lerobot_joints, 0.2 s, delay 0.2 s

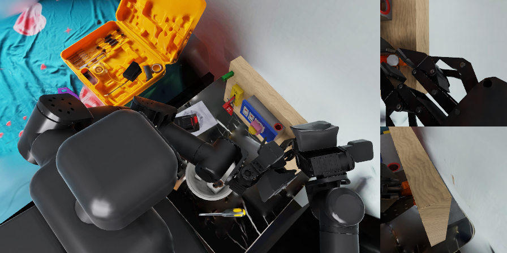R joints -46 -52 47 -109 -156 12 -67, 510 -131 240, 38 44 -81, -40 -71 -58, 13. L joints -41 8 -76 -93 51 9 72, 524 -125 199, 98 -10 -16, -10 -100 0, 17. Camera 33 -205 1086, 30 34 -89, 75 -66 0
{"right_j1.pos": -46.2, "right_j2.pos": -51.6, "right_j3.pos": 46.9, "right_j4.pos": -108.9, "right_j5.pos": -155.7, "right_j6.pos": 12.4, "right_j7.pos": -66.9, "right_grip.pos": 12, "left_j1.pos": -40.5, "left_j2.pos": 7.7, "left_j3.pos": -76.1, "left_j4.pos": -92.9, "left_j5.pos": 51.4, "left_j6.pos": 9.0, "left_j7.pos": 71.9, "left_grip.pos": 16}

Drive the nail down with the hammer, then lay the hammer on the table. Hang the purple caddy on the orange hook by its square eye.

{"right_j1.pos": -46.2, "right_j2.pos": -51.5, "right_j3.pos": 46.8, "right_j4.pos": -108.8, "right_j5.pos": -156.0, "right_j6.pos": 12.3, "right_j7.pos": -67.3, "right_grip.pos": 28, "left_j1.pos": -40.5, "left_j2.pos": 7.7, "left_j3.pos": -76.1, "left_j4.pos": -92.9, "left_j5.pos": 51.4, "left_j6.pos": 9.1, "left_j7.pos": 72.0, "left_grip.pos": 38}
